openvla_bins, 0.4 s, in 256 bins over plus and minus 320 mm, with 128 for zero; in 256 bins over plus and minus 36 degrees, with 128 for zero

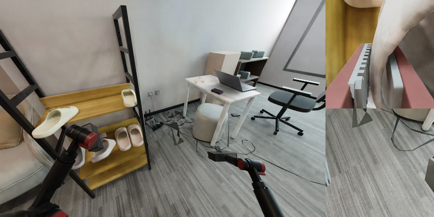R 374 325 817, -3 20 98, 100 0 3, 70. L -394 203 705, -14 39 91, 47 84 -29, 10. Base. Camera 1270, -1 -83 -55

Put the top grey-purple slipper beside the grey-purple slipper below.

128 128 128 128 128 128 255 100 126 158 163 73 130 0 128 128 128
